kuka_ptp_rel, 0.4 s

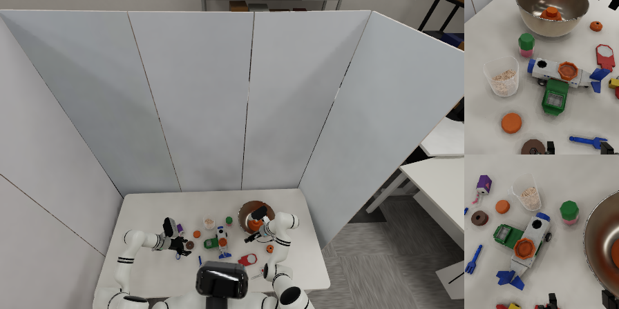R joints 44 127 -45 -95 -164 -121 142, 354 -165 159, 17 38 -91, 59 -78 -21, 60. L joints -18 -100 84 92 114 91 -129, 325 165 138, 15 -54 -83, -92 -38 8, 60. Camera -84 -34 1295, 66 -4 -75, -4 -100 1

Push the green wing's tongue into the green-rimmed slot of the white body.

R: PTP_REL {A1 6.61, A2 0.72, A3 -28.56, A4 15.24, A5 -0.13, A6 11.64, A7 43.74}
L: PTP_REL {A1 -11.86, A2 -6.53, A3 6.01, A4 -21.21, A5 4.51, A6 -10.28, A7 14.14}
